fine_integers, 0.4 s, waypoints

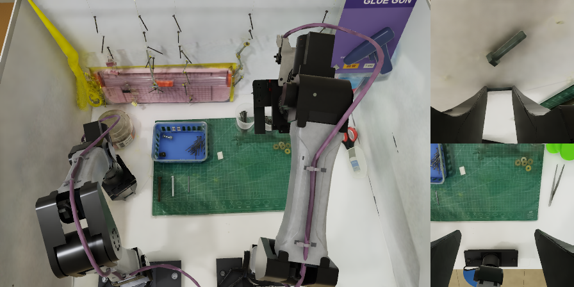R 275 -190 307, 45 0 -89, 0 -100 -1, 87. L 224 197 13, 4 2 -100, 56 -83 1, 29. Camera -26 -32 920, 40 -3 -92, -5 -100 1
27478,-19039,30745,-30514,59,-7278,8700,22416,19719,1309,-29960,-9255,-603,2870

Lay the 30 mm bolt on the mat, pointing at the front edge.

27488,-19036,30758,-30510,46,-7291,8700,23018,19802,4323,-29991,-9131,-1060,1764
